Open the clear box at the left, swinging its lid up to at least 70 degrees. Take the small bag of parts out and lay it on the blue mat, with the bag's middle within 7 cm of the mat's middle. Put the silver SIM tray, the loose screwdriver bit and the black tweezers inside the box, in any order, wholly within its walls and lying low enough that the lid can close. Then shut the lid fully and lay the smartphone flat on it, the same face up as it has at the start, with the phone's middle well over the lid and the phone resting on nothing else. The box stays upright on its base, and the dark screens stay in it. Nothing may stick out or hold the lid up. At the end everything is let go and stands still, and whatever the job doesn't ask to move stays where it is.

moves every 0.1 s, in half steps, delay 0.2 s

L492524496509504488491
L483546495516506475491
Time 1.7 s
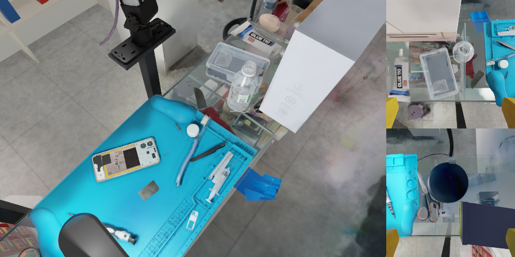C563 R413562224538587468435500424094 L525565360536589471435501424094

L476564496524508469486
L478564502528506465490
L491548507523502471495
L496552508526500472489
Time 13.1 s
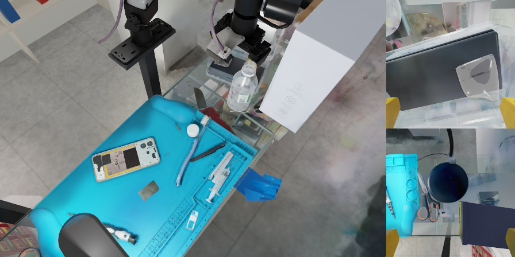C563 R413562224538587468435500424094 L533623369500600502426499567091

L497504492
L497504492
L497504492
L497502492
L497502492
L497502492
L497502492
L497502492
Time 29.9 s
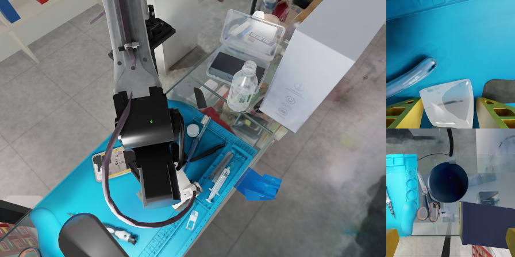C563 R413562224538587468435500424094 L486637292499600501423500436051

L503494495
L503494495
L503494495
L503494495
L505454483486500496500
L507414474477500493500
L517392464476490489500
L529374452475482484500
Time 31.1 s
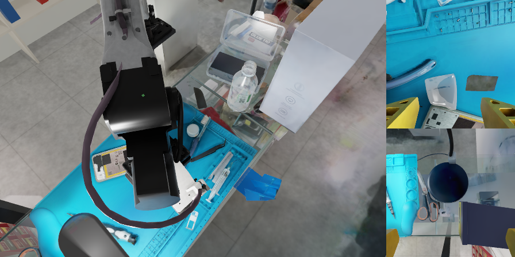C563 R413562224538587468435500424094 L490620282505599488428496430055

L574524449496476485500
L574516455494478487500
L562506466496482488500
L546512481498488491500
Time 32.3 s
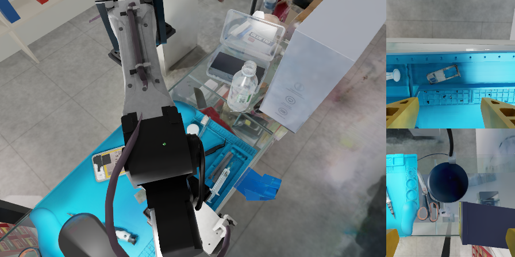C563 R413562224538587468435500424094 L500628267515598485437498422055

L525520509503496498500
L526514507
L526506507
L524506511503496498500
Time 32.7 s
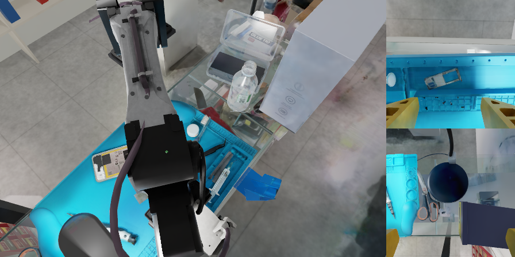C563 R413562224538587468435500424094 L500631267515598486438498422055

L524506511503496498500
L523506510
L523506510
L523506510
L523506510
L523506510
L523506510
L523506510
L523506510
L523506510
L523506510
L523506510
L520506510
L516506508
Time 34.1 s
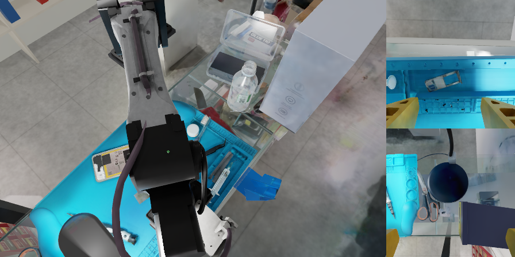C563 R413562224538587468435500424094 L501631267515598487438498421055

L515506509
L513506507
L515506509
L515506509
L513506507
L515506509
L515506509
L518514506
L521524507503496498500
L522530508
L521536511503496498500
L518538514504496499500
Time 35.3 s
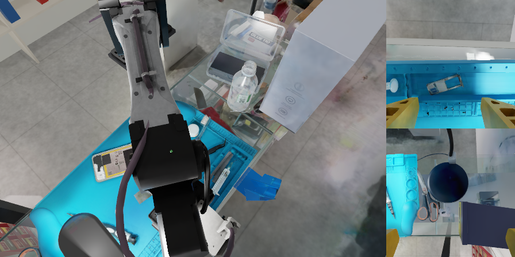C563 R413562224538587468435500424094 L502631267515598486439498421055

L516530513
L513522510
L511524511
L511524514
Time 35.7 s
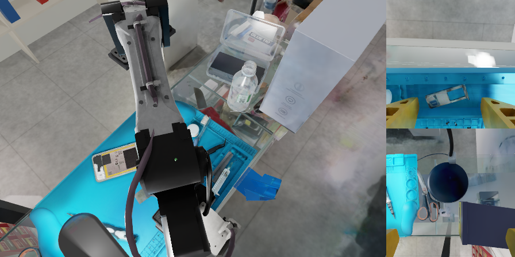C563 R413562224538587468435500424094 L503636267515598486439498421055

L510526515506498501500
L510528515507498499500
L510530515507498499500
L510530515507498499495
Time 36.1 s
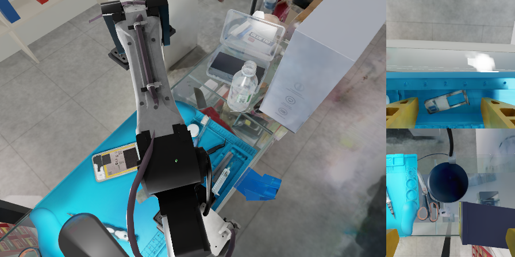C563 R413562224538587468435500424094 L503637267516598485439498421055

L508530517507498499495
L508530517506498501494
L507530515507498502494
L504530515507498502494
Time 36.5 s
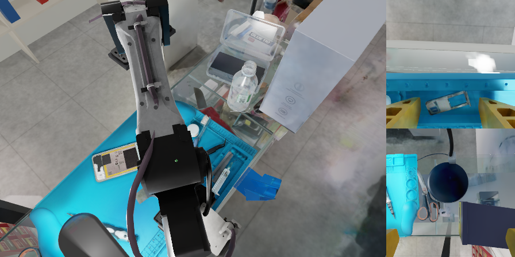C563 R413562224538587468435500424094 L504637267517597485439499421051

L504530515505498503494
L503530513505498503494
L501530514507498505494
L501530514507498505494
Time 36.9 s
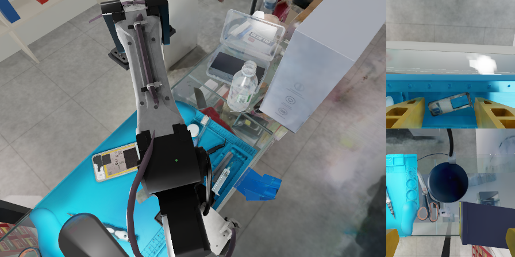C563 R413562224538587468435500424094 L504637267518597485439499420043

L500530513507498505494
L500530513507500505494
L500530513505500506495
L499530511505500506495
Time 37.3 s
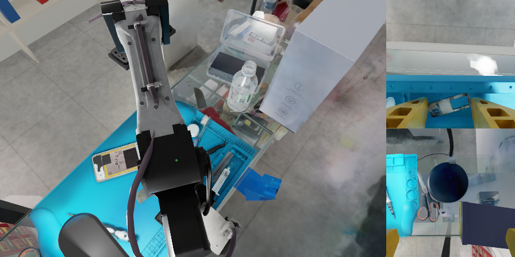C563 R413562224538587468435500424094 L505637267519597486440500420038

L500530513505498506507
L502490503498498504500
L505450493491500502500
L505420493487504500500
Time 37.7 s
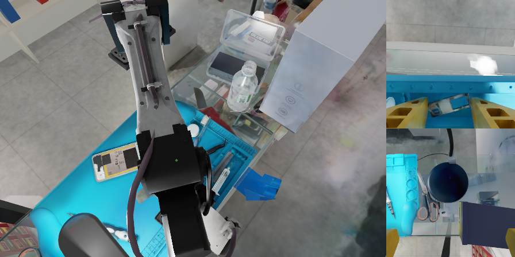C563 R413562224538587468435500424094 L505637267519597486440500420038

L507392489484510500500
L502384503487522500500
L503378513487532500500
L504394538486540498500
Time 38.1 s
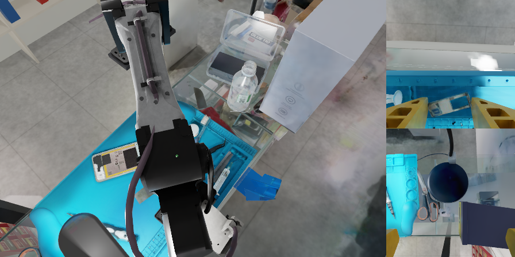C563 R413562224538587468435500424094 L504632269517598487437500422038

L504416566489544499500
L501438573494540499500
L501456578494540499500
L497468581494540499500
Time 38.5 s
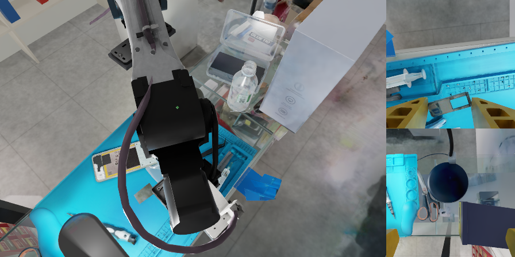C563 R413562224538587468435500424094 L505620277515597480425498434038

L495472591496542501500
L497470561494532499500
L497470558492532499500
L495474568492536499500
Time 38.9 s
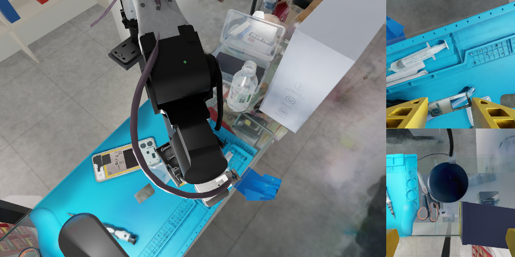C563 R413562224538587468435500424094 L505619288512597479416499446038

L494476586494538499500
L499472560493530501500
L495474558492532499500
L492482567493536501500
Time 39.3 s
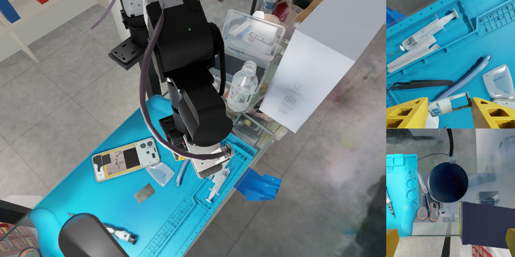C563 R413562224538587468435500424094 L505618300509597477409499458038

L492482587494540499500
L496478559492532499500
L493480559492534499500
L489486567493536501500
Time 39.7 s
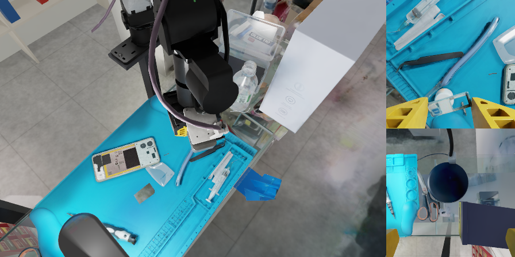C563 R413562224538587468435500424094 L505617311506597476404499471038

L490488584494538502500
L491484560493532501500
L490486559493534501500
L490490569493538501500
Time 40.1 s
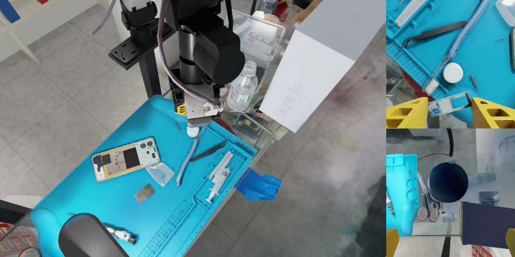C563 R413562224538587468435500424094 L505616323503597475401499484038

L491490586493540501500
L496486585492546499500
L496488582492550499500
L497490574492548499500
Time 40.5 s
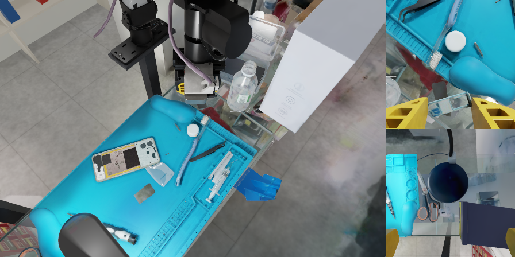C563 R413562224538587468435500424094 L506615335499597476400498498038

L508488568490550497500
L519484566488552497500
L520484551486548496500
L533484542485550494500
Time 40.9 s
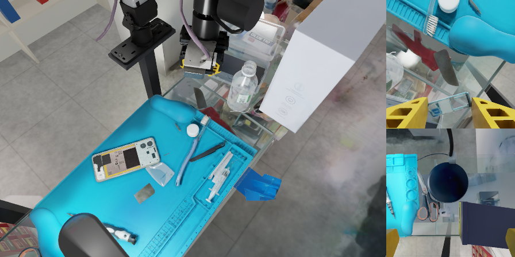C563 R413562224538587468435500424094 L508614349493597477401497515038

L545482538486552496500
L552484533488548494500
L563492522487550493500
L571500516487552493500
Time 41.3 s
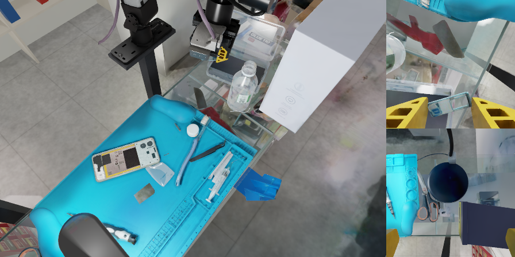C563 R413562224538587468435500424094 L515614359488597478406496534038

L567502511488546494500
L543524509489536496500
L522538505490524497500
L514546504492514499500
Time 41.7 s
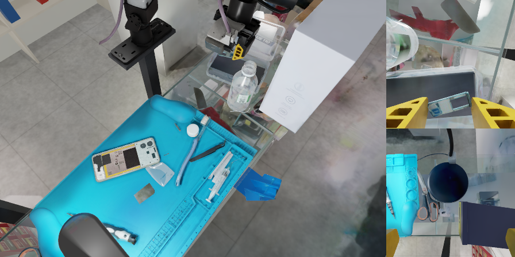C563 R413562224538587468435500424094 L526617364483596480416496554038

L498538507494508505500
L489536506495504507500
L490534500495504504500
L490534500495502504500
